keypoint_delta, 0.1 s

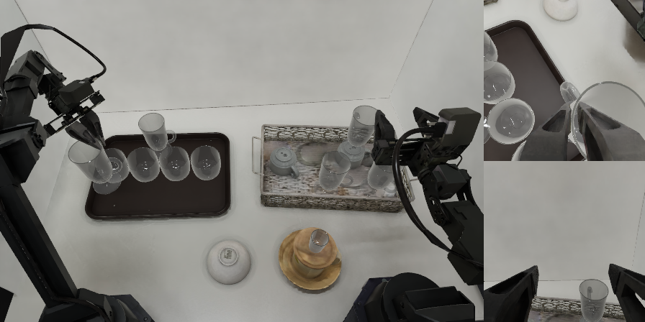R 291 443 419, -11 3 99, 99 3 11, 67. L -327 584 465, 52 74 -41, -51 -11 -85, 5. Camera 832, 0 81 58, 100 0 0

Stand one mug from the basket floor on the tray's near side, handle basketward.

R500500500500500500500500500 L504527504495503501491502492
